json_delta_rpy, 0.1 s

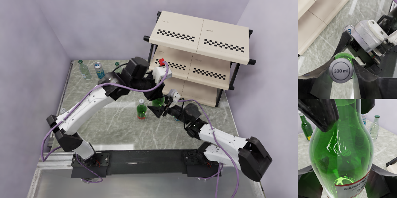R 232 -33 241, 53 84 11, 85 -53 -1, 60. L 222 -59 345, 25 -81 -53, -95 -31 3, 31. Camera -173 13 949, 51 -3 -86, -2 -100 2

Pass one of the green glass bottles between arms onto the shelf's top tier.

{"right": {"rotation": {"roll": 0.1, "pitch": -0.3, "yaw": 0.0}, "grip": 0.23}, "left": {"position": {"x": -0.4, "y": 0.3, "z": -2.9}, "rotation": {"roll": 0.4, "pitch": 0.5, "yaw": 0.1}, "grip": 0.65}}
